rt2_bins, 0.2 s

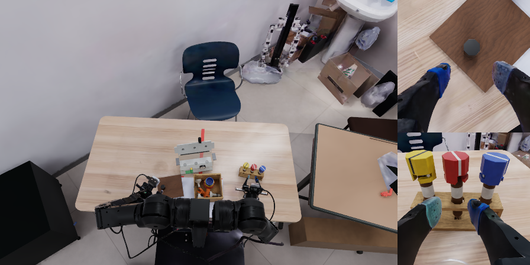R 285 -258 84, 99 -12 -10, -12 -99 1, 29. L 202 238 64, 55 -34 -77, -52 -85 0, 45. Camera -176 15 1324, 50 2 -86, 4 -100 1

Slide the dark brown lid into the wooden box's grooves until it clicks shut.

0 112 134 136 128 139 136 175 127 128 123 128 128 128 127
